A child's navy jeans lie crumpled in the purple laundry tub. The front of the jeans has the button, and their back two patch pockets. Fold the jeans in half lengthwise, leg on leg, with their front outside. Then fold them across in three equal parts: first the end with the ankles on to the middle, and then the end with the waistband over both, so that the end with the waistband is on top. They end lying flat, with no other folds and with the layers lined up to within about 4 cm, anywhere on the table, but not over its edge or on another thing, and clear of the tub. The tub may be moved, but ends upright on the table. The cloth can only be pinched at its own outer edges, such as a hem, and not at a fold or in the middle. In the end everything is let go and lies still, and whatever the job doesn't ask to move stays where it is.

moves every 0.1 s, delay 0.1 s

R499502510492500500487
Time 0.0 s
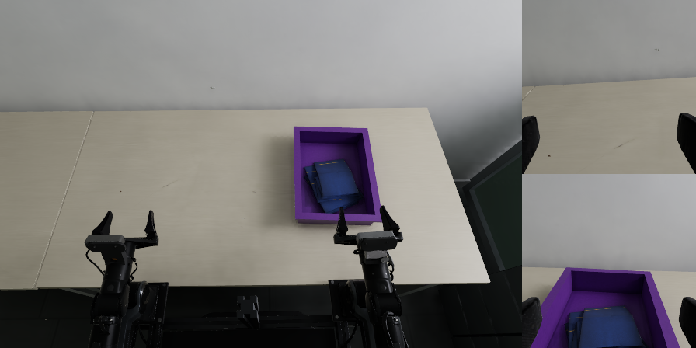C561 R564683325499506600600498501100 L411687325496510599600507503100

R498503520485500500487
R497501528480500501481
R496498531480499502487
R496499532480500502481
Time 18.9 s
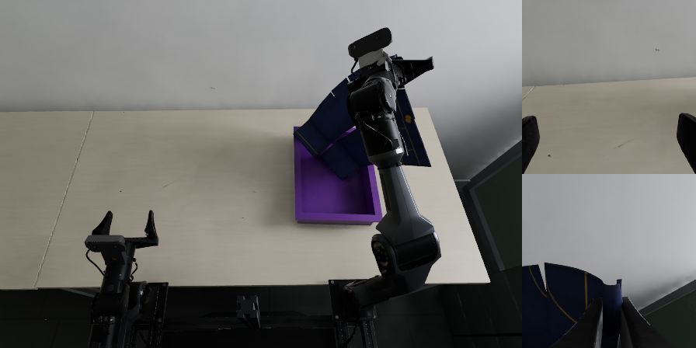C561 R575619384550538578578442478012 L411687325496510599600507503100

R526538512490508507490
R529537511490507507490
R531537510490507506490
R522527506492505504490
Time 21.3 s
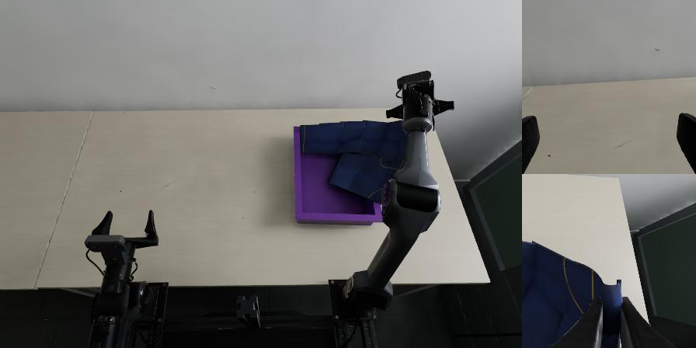C561 R618678395547580536588457480012 L411687325496510599600507503100

R513534501495499505490
R514537501495499505490
R516541502495499506490
R512534500496499505490
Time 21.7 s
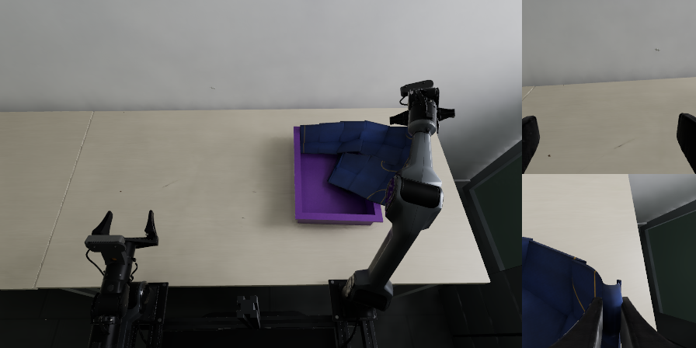C561 R624688396544584533590460482012 L411687325496510599600507503100

R512535500496499505490
R513536501496498505490
R515541501496498505490
R511533500496499505490
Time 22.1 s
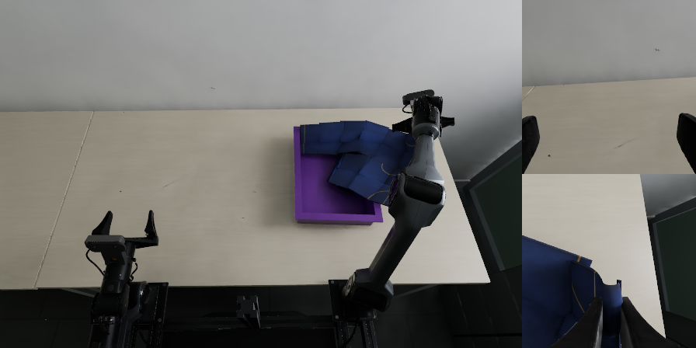C561 R629699396540586530592463484012 L411687325496510599600507503100

R512534499497499505490
R513536500497499505490
R515541501497498505490
R510533500497498504490
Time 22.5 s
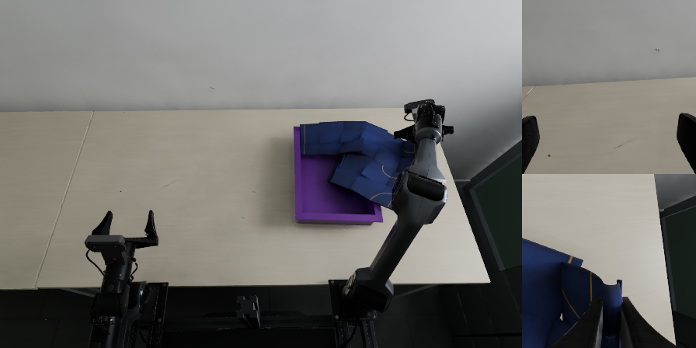C561 R633710396537589528593466486012 L411687325496510599600507503100

R511532500498498504490
R512533501498499504490
R514539502498498505490
R510530501498499505490
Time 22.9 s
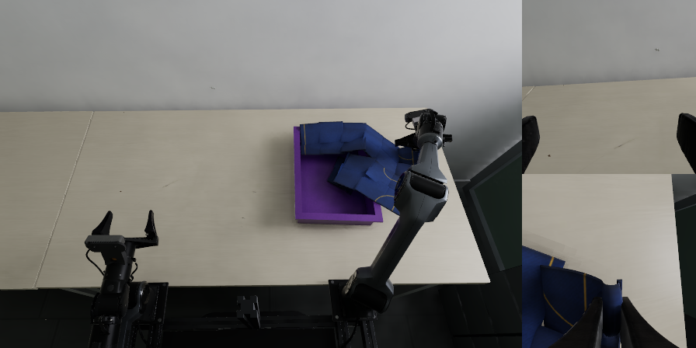C561 R638722396534591526594469488012 L411687325496510599600507503100

R511531500498499505490
R513532501498499504490
R515537502498498504490
R511530501498498504490
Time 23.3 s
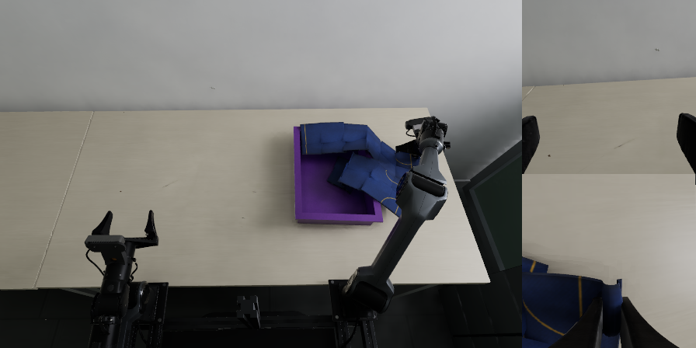C561 R642733396530592524595472490012 L411687325496510599600507503100

R505517499499499503490
R501505500
R499499501501500502519
R498499501501499502519
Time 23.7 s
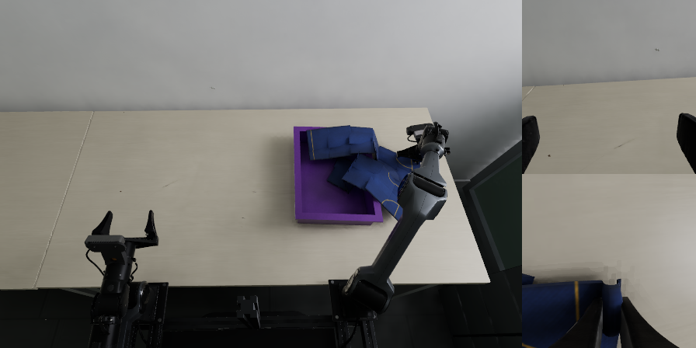C561 R645739395528593522596474490013 L411687325496510599600507503100

R498499501500499501514
hold
hold
hold
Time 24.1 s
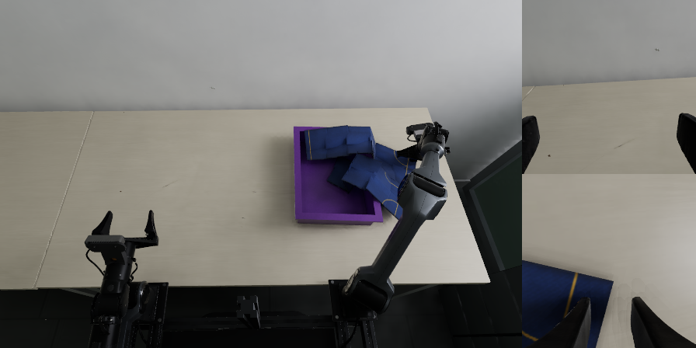C561 R645739396528593523596474491029 L411687325496510599600507503100

R493482491
R488463482
R487461470498500505500
R489468464497499508500
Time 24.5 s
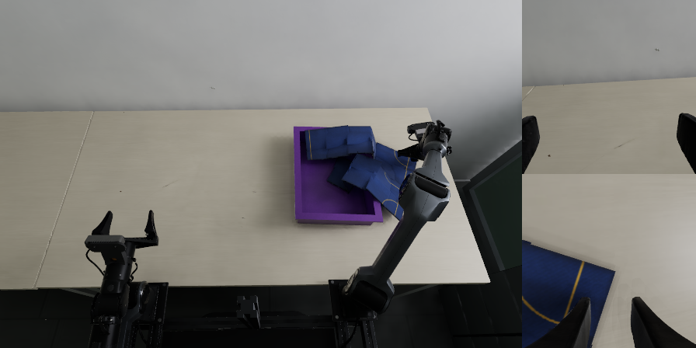C561 R643732393527594523596475491029 L411687325496510599600507503100

R490480460495499510500
R493489455493499511500
R493491453493499511500
R492491456494498511500
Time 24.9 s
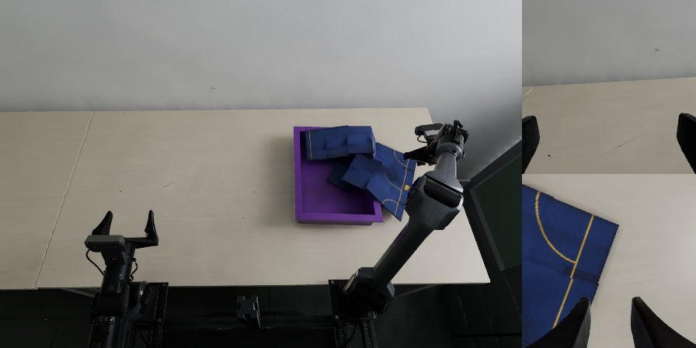C561 R640724381517597520599484493029 L411687325496510599600507503100

R493493467496498508500
R494494473496498507500
R494495475496499506500
R493495477496499506500
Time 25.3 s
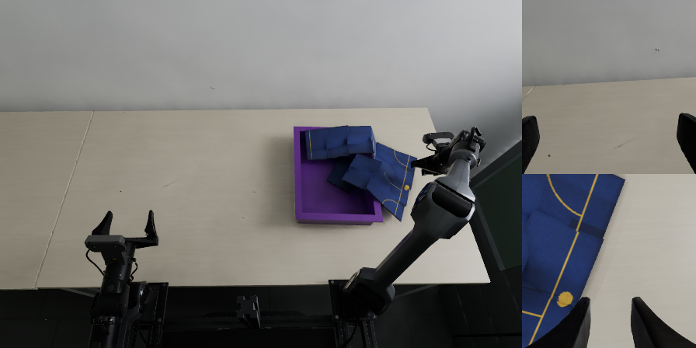C561 R639721371508598516600493494029 L411687325496510599600507503100

R494496479497499505500
R495497482497499504500
R496498484497500504500
R496498486498500504500
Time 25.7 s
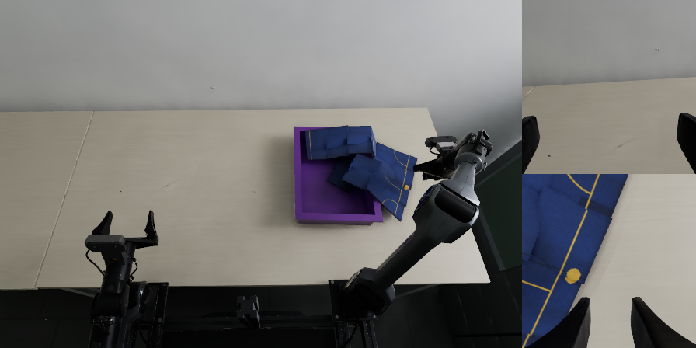C561 R638719366504599514600497496029 L411687325496510599600507503100

R496498487498500503500
R495499487498499503500
R495499487498499503500
R496499490498499503500
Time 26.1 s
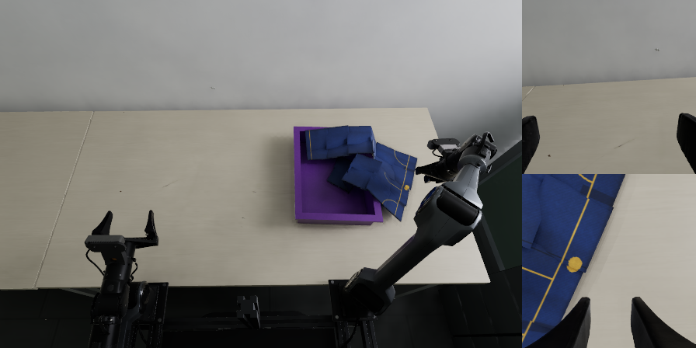C561 R637719363502599514600499496029 L411687325496510599600507503100

R496500493
R497500495
R497500497
R497500497
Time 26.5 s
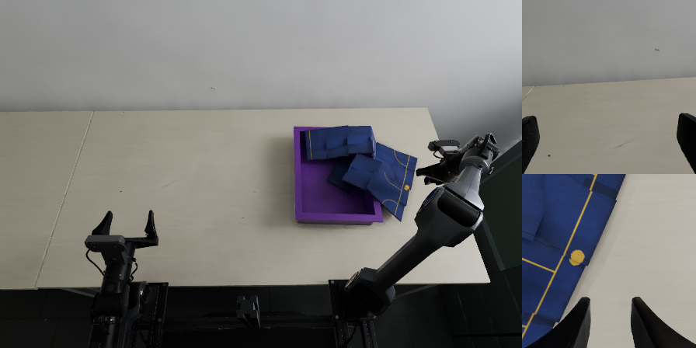C561 R637718361500599513600501496029 L411687325496510599600507503100

R497500497
R498500497
R498500498
hold
hold
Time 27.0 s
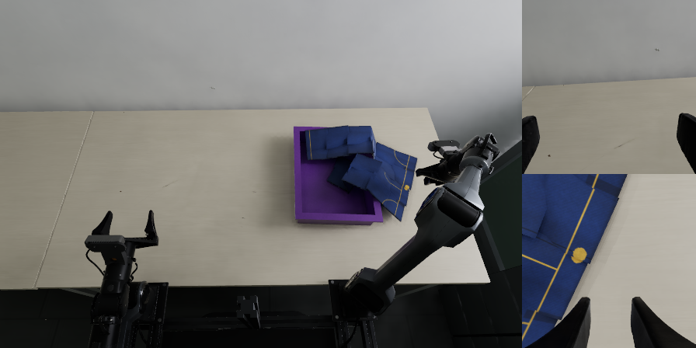C561 R637718361499599512600501497029 L411687325496510599600507503100

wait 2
R493510498498508500500
R486520496495515501500
R482528494494522501500
R482530497494523500500
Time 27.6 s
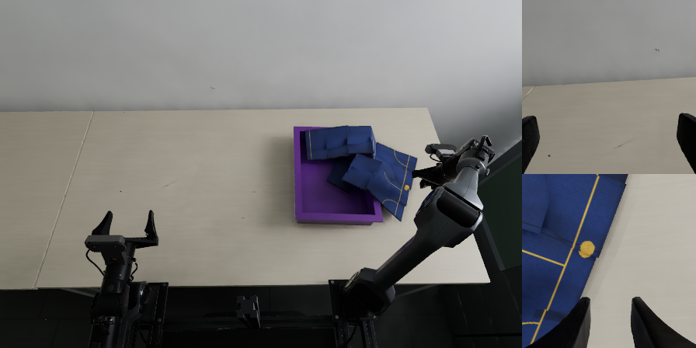C561 R633722358497600509599504487029 L411687325496510599600507503100

R482530497494523499500
R483529497494523499500
R486530498494519499500
R490532499495515499500
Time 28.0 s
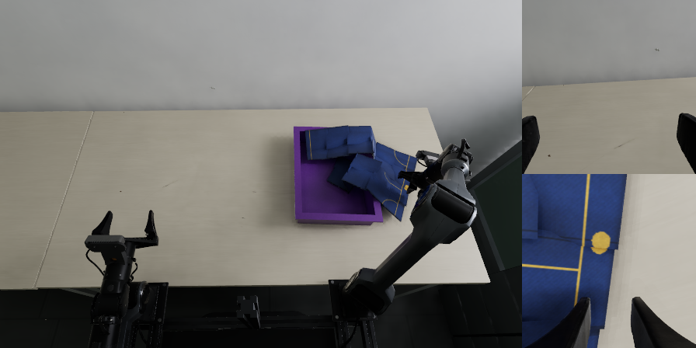C561 R626731357497600502592504462029 L411687325496510599600507503100

R495533500497509498500
R499533501498504498500
R502523502
R503514502
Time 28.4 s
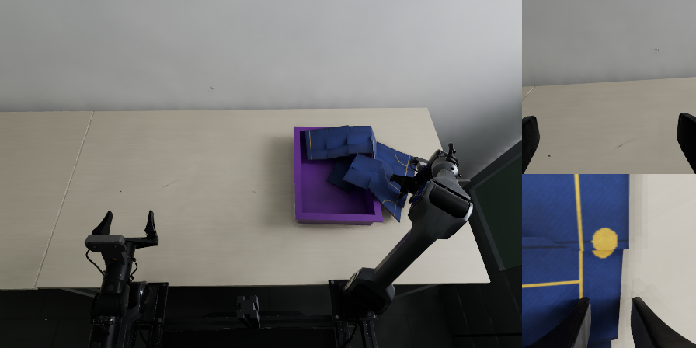C561 R623739356496600498588502453029 L411687325496510599600507503100

R502507502500500498471
R502506501500500498471
R502505501500500499485
R502505501500500499489
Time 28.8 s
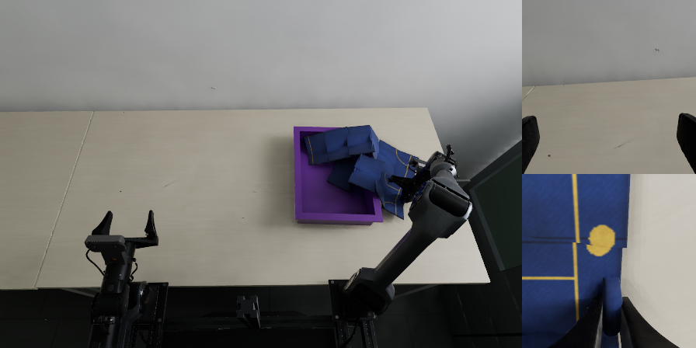C561 R623741356497600499588502452012 L411687325496510599600507503100

R501504501500500499489
R501503501500500499489
R503482499503497494490
R504462498507495489490
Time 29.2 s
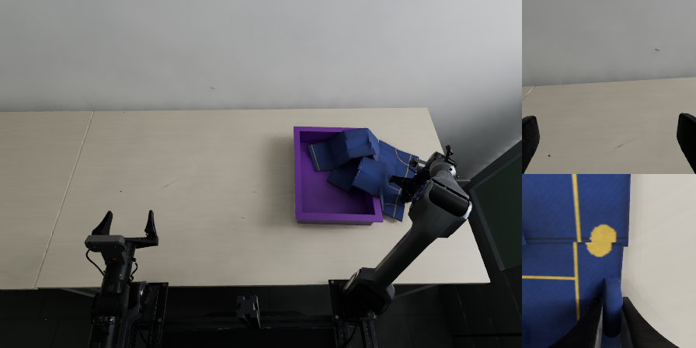C561 R624742356499600499588501452012 L411687325496510599600507503100

R507445498511494486490
R510435500514493484490
R508454501510495488490
R504475501506497493490
